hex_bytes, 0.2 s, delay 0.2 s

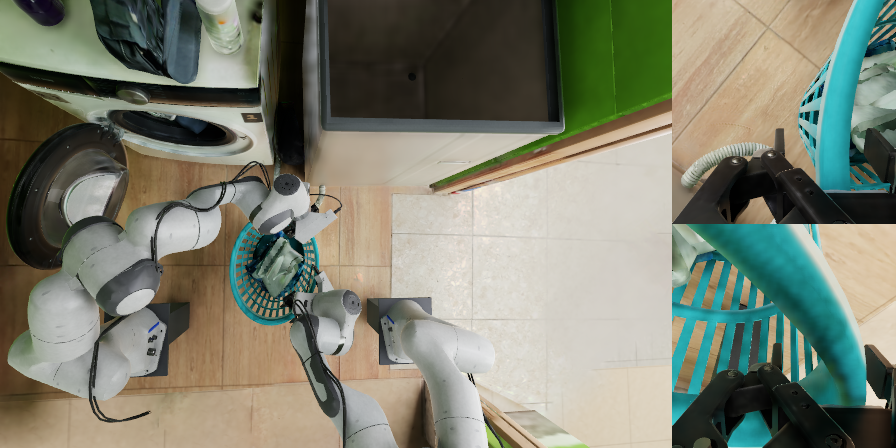R -5 1217 -243, -51 83 -23, 49 5 -87, 61. L 50 1230 51, 17 94 -30, -79 -5 -61, 61. Camera 1635, 13 99 6, 99 -13 0

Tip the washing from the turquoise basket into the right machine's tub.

7FA81A80280E804816CF8800800800800800800CB0
